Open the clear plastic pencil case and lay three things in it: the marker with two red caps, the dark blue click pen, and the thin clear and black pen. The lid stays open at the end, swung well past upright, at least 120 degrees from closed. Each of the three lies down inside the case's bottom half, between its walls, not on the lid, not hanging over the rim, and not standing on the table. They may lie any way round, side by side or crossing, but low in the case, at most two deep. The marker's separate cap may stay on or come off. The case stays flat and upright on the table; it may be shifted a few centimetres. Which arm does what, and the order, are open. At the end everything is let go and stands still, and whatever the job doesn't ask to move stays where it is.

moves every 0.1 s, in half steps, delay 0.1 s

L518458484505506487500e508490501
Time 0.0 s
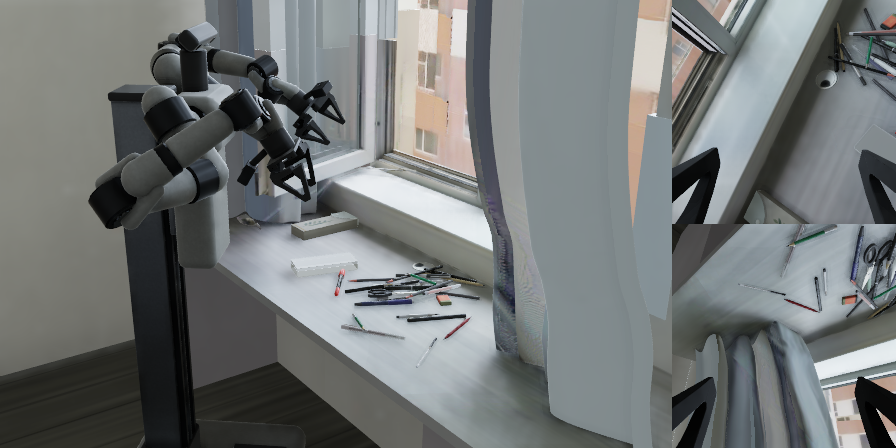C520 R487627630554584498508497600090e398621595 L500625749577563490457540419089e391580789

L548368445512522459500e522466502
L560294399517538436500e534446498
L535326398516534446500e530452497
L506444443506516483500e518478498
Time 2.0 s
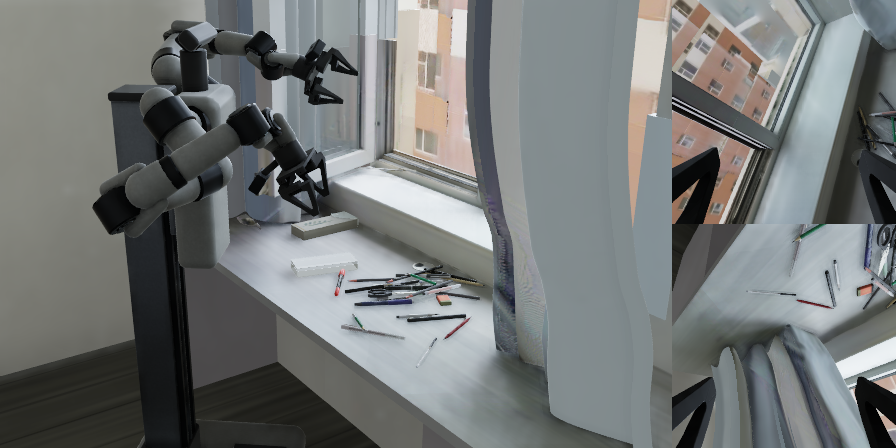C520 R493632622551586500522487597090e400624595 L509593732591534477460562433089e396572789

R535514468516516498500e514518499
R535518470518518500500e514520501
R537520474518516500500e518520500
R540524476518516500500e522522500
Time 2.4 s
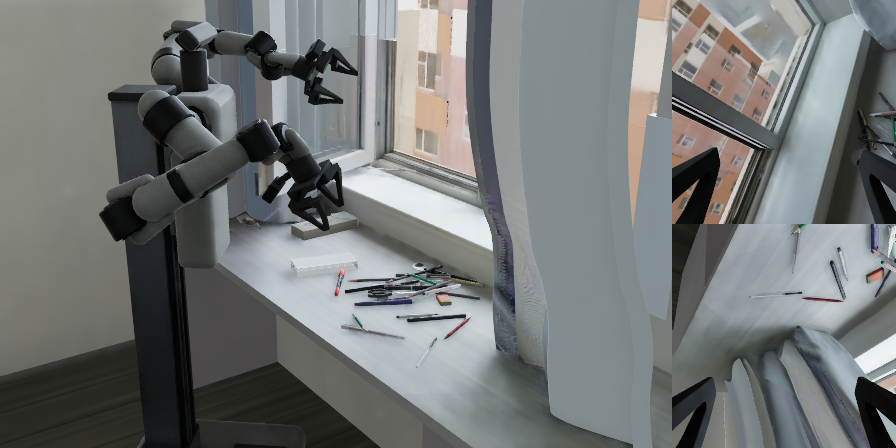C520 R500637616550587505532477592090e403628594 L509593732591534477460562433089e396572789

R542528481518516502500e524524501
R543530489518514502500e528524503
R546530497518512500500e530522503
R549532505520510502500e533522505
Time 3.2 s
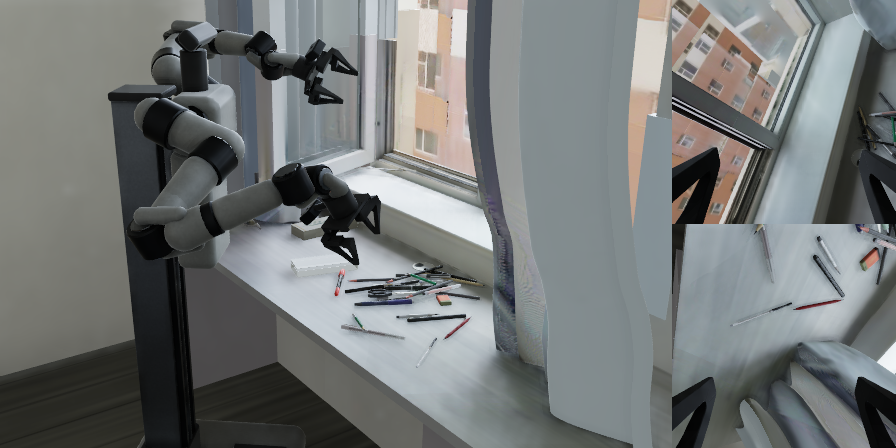C520 R517654618544588520548459578090e415637596 L509593732591534477460562433089e396572789

R554530559514500502500e549516511
R552526573512496503500e552514515
R549524583510494503500e554512516
R546520594510492501500e556508516
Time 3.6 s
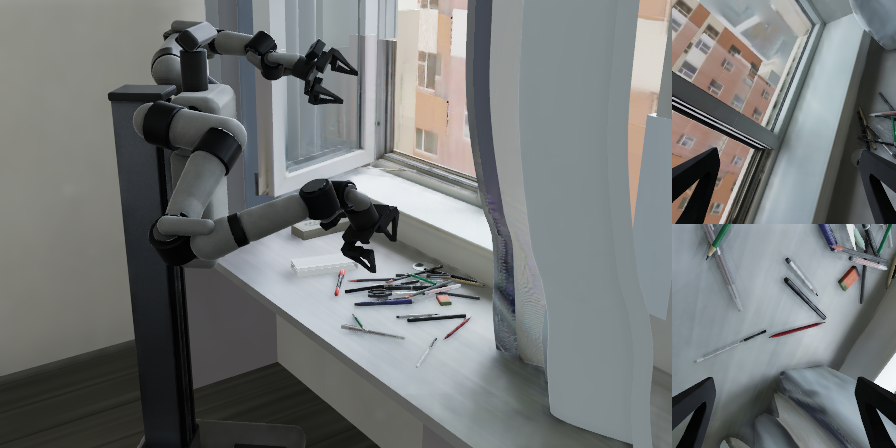C520 R526663631539587529548454574090e425640598 L509593732591534477460562433089e396572789

R539518604508488501500e556504518
R534514611504486500500e558500520
R526510616500484498500e559498522
R519506621500482498500e559494524
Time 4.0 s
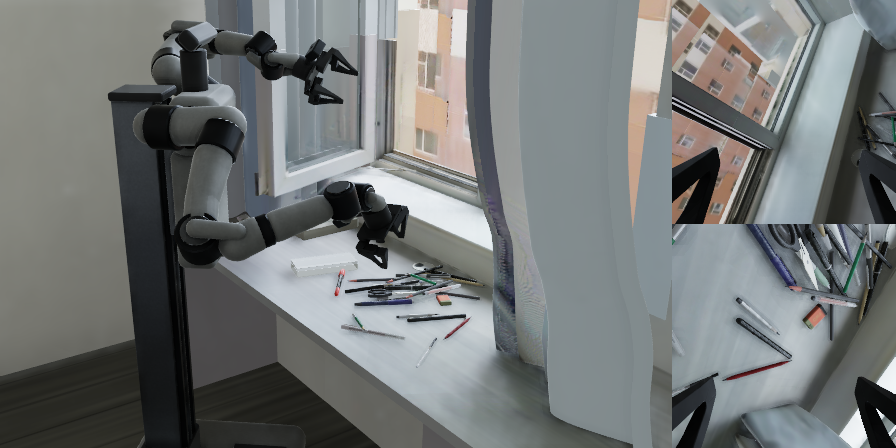C520 R532669653534587535543453577090e436641602 L509593732591534477460562433089e396572789

R509506624498480496500e559490524
R501504623495478494500e557486526
R491504622493476495500e555484526
R484504616491476493500e553480529
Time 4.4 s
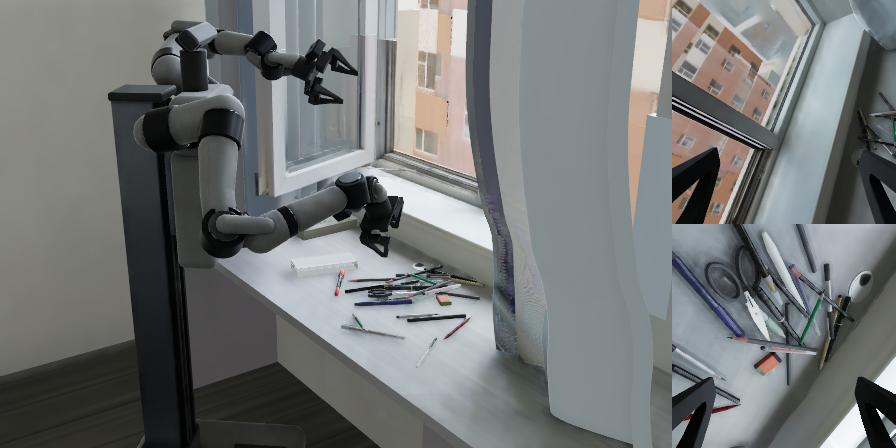C520 R531672678528588538530455584090e446639607 L509593732591534477460562433089e396572789

R476504611489476489500e549478527
R467504606489474487500e547476527
R460508597487474487500e545474527
R455512587487474487500e541472528
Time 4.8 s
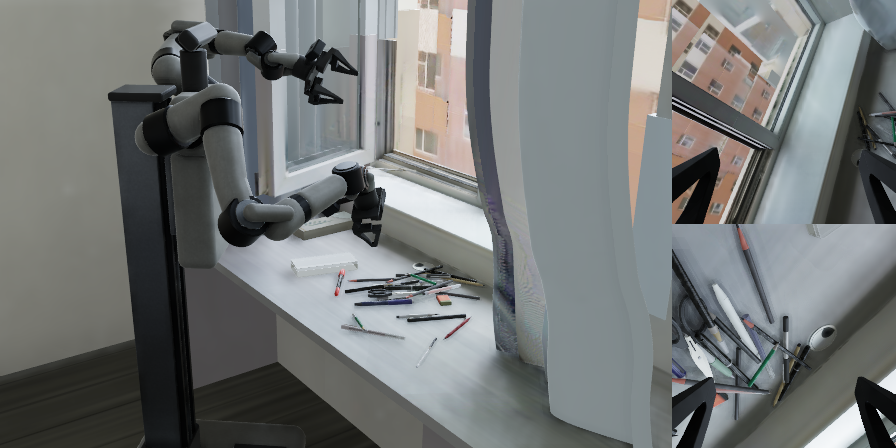C520 R523675700526590535511461591090e455635612 L509593732591534477460562433089e396572789

R452514578486474485500e539470526
R451516568486474485500e535470526
R448518558484474486500e533470527
R449520550486474483500e531470525
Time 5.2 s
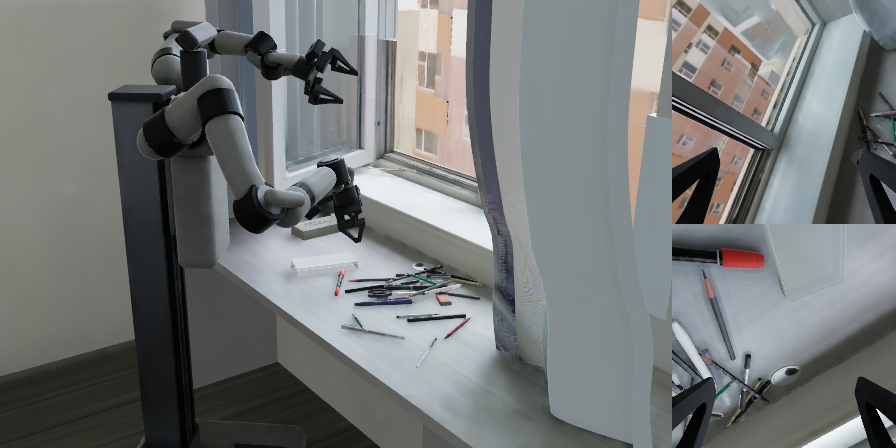C520 R511680715527591530491471595090e462630617 L509593732591534477460562433089e396572789

R448520540486474483500e527470523
R453522529486476485500e522472522
R456522523488478485500e520472520
R460522516488478485500e518474518
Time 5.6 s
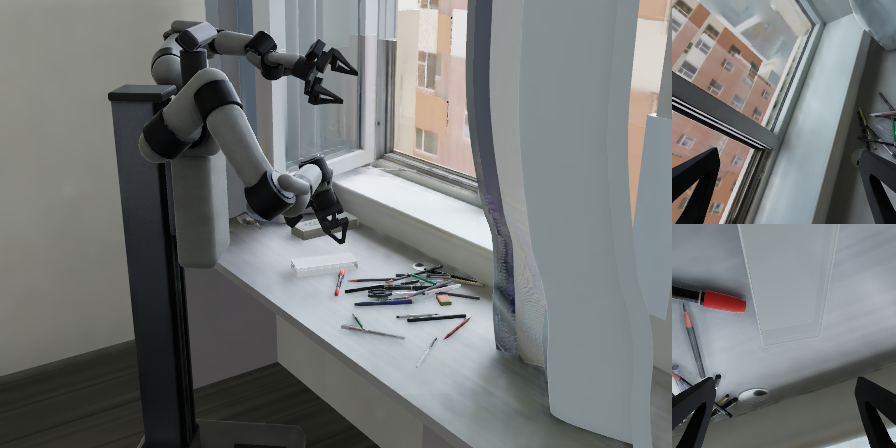C520 R500686722531592526472483594090e467625622 L509593732591534477460562433089e396572789

R461522510489480487500e516476516
R468520505491482487500e514478515
R470518501493484489500e511478513
R476516499493486491500e509482511
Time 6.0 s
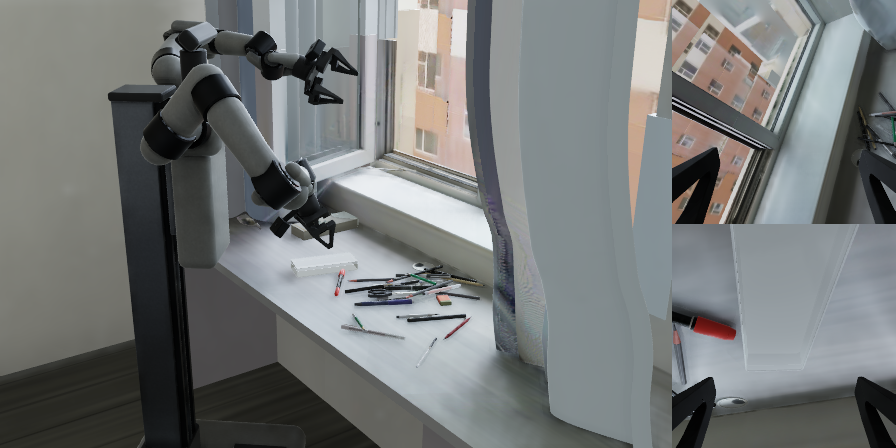C520 R491691724535591523458493590090e470621625 L509593732591534477460562433089e396572789

R482514500493488493500e509484511
R486510499495490492500e507488509
R490508499497492494500e505490506
R496504500500494496500e502494504
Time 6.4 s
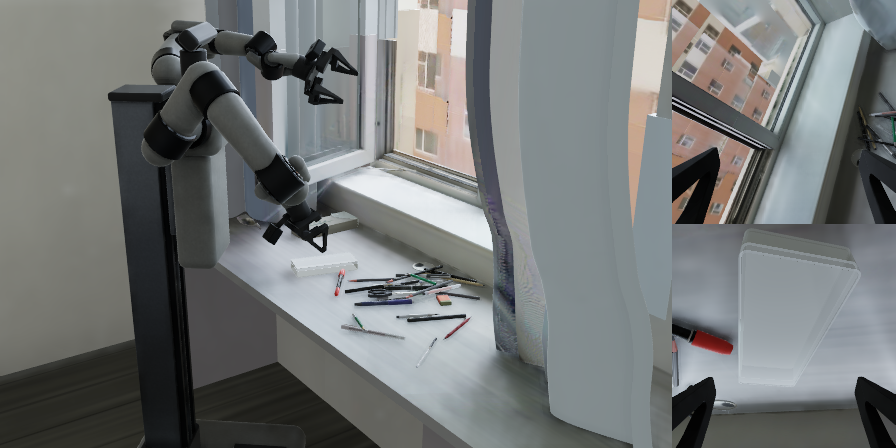C520 R486694723537590522451499587090e471618626 L509593732591534477460562433089e396572789

Re502496502
hold
hold
hold
hold
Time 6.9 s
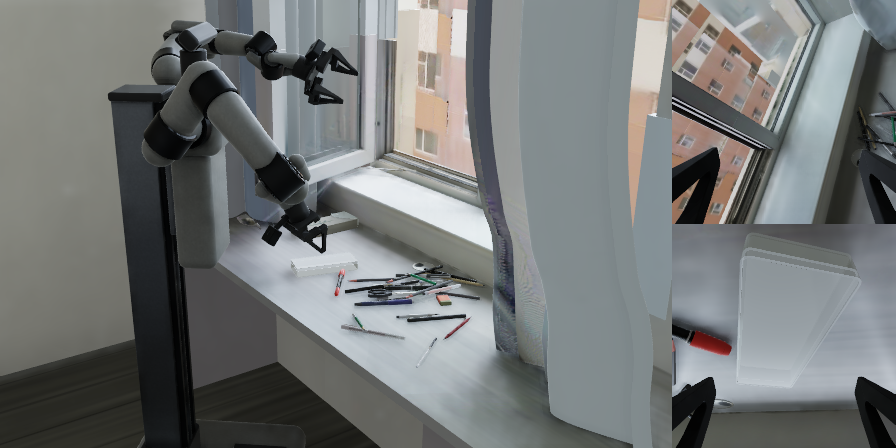C520 R486694723537590522449500586090e472618627 L509593732591534477460562433089e396572789

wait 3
R525514505
R552528513500502500500
R566538515
R565536521
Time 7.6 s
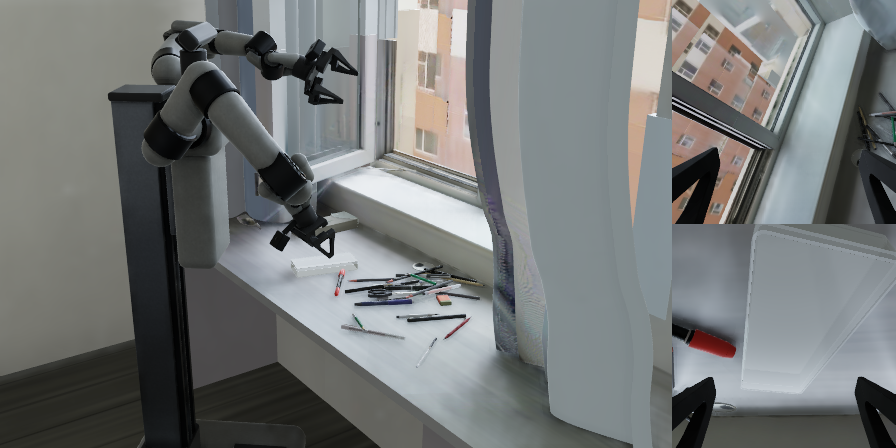C520 R493698724539590521450501587090e473618629 L509593732591534477460562433089e396572789

R532538517
R511536509
R493524511502484504500
R495514507500470502500
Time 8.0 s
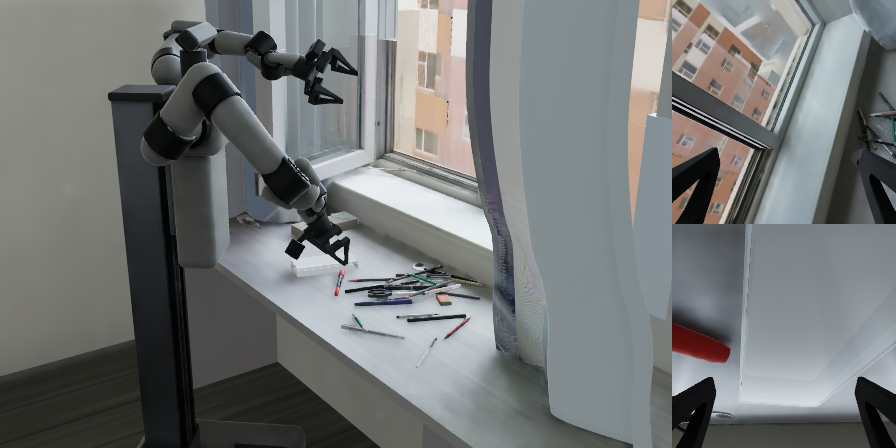C520 R500704727538589523449500586090e474621634 L509593732591534477460562433089e396572789

R494504503498478500500
R502498502498492500500
hold
hold
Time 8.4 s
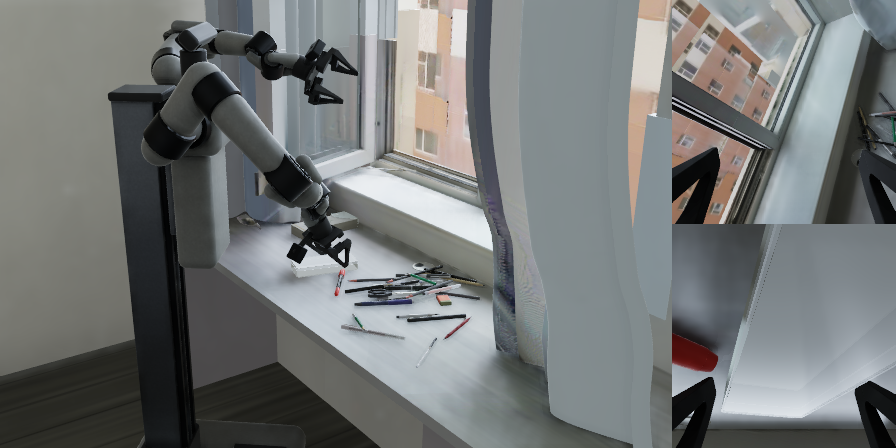C520 R500706727535590527439500579090e475621635 L509593732591534477460562433089e396572789

hold
hold
hold
hold
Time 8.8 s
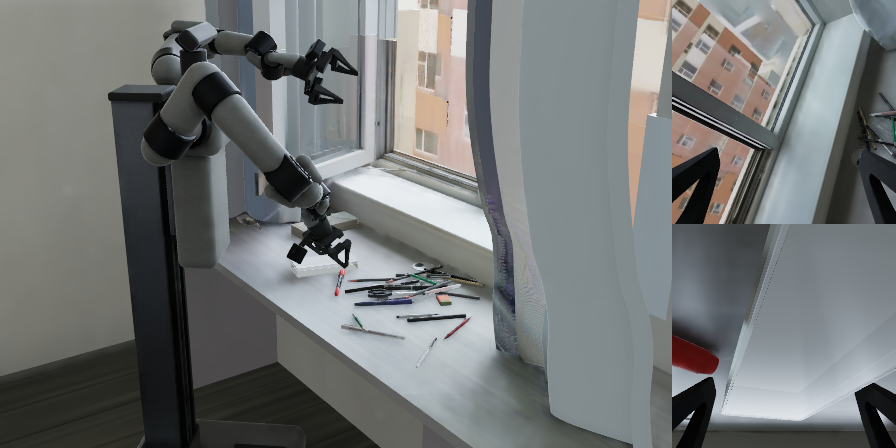C520 R499706727534590527439500579090e475621635 L509593732591534477460562433089e396572789

hold
R500498504
R503498506
R505498506500500500495
R504498502500502500495
R504498502502502500492
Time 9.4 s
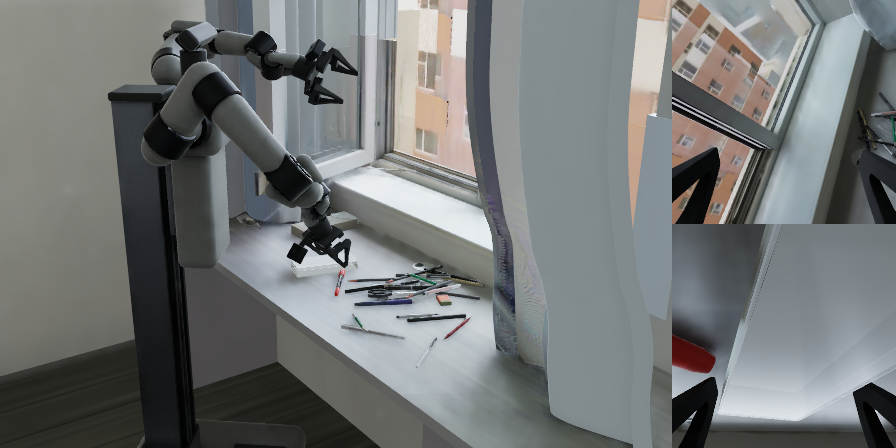C520 R499706728534590527438500579086e475621636 L509593732591534477460562433089e396572789

R504498502502502500492
R504498502500502500492
R502498502500502500492
R502500500500502500492
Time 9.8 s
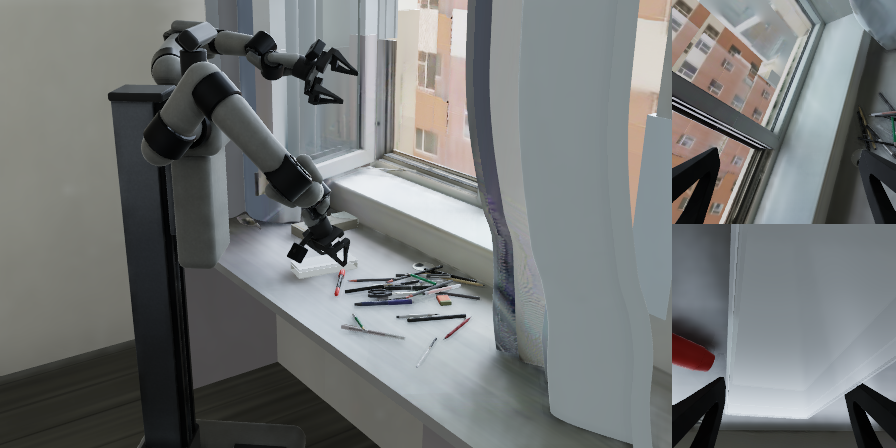C520 R500706728534590527438500579076e475621636 L509593732591534477460562433089e396572789

R500500500500500500495
R500500500500500500495
R500500500500500500506
hold
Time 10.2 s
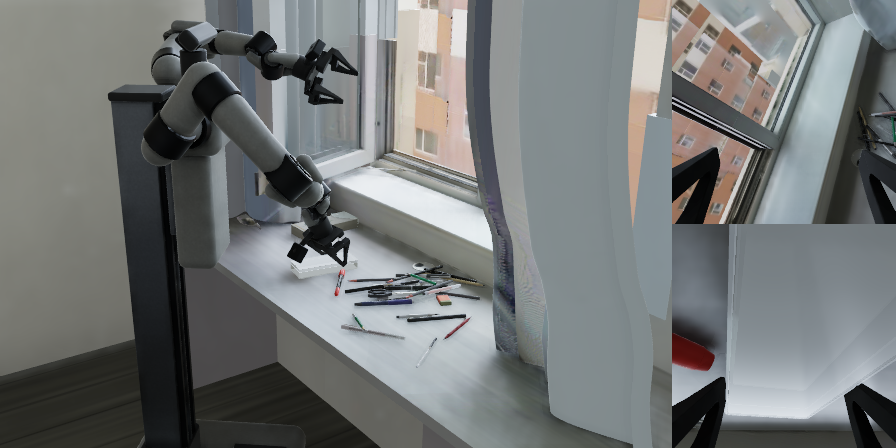C520 R500706728534590527438500579075e475620636 L509593732591534477460562433089e396572789

R500496500496500498500
R500492500491500495500
R500488502481500492500
R500488502473498489500
R497486508468496487500
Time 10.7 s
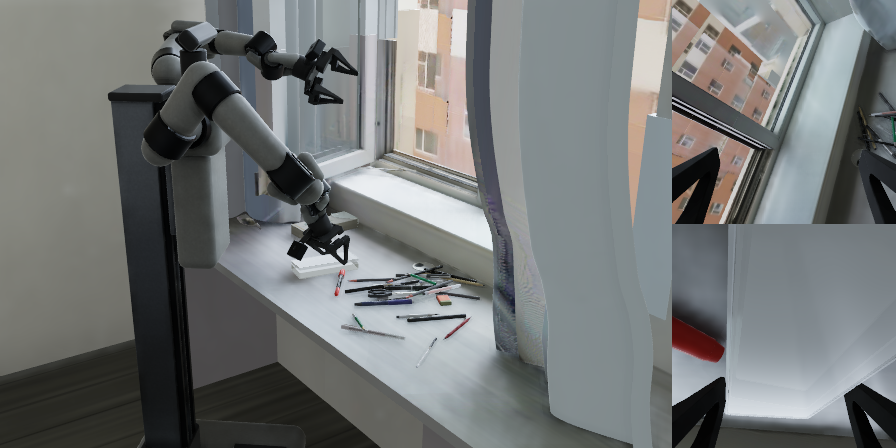C520 R500705728538591519440509579075e476620639 L509593732591534477460562433089e396572789

R498488504466498485500
R494490505466498485500
R492492505466496487500
R495490507466496487500
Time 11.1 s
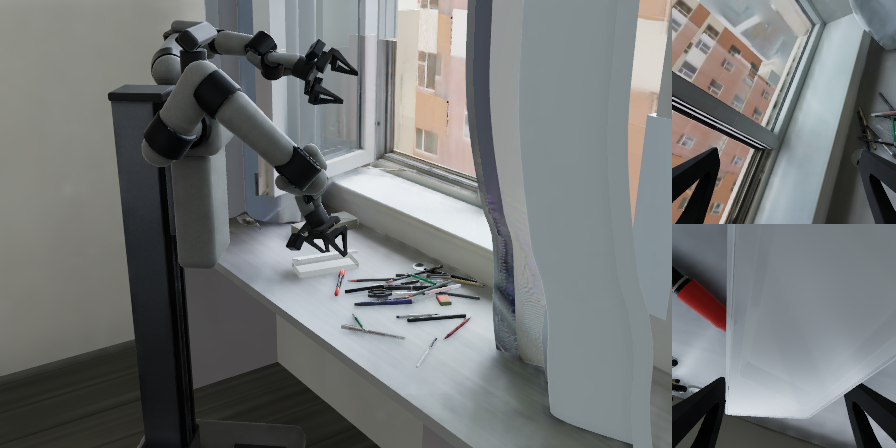C520 R500702729546589498442532575075e479619649 L509593732591534477460562433089e396572789

R497490506466498485500
R495490509466498485500
R493492509468496487500e502470580
R491494511470496487500e499464583
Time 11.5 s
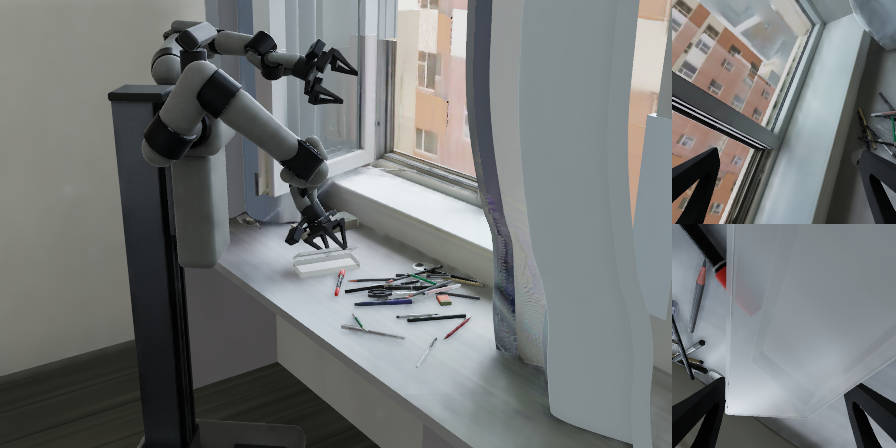C520 R500701729553582478445553565075e480617661 L509593732591534477460562433089e396572789

R499490510470496485500
R503492512477500488500
R497498508481498492500e488480556
R492502503490496497500e492470541
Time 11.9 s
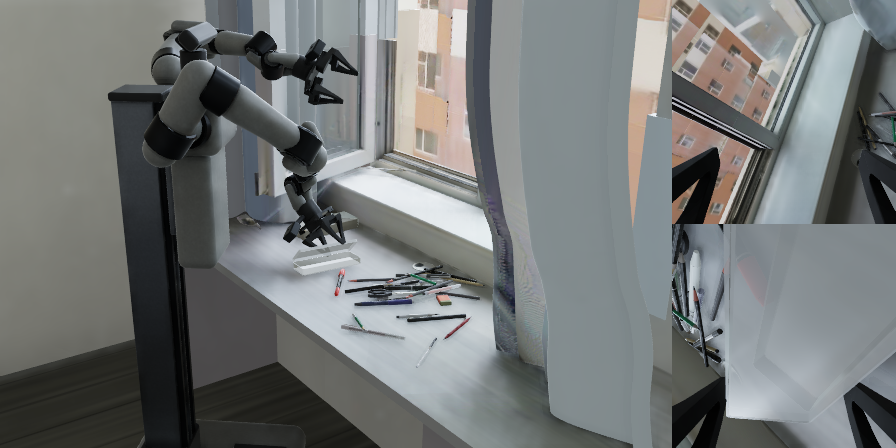C520 R499700730559572464450568553075e479613674 L509593732591534477460562433089e396572789

R501494506
R506498501502500498516
R502502498500502498516
R494492501518502502511e507454491
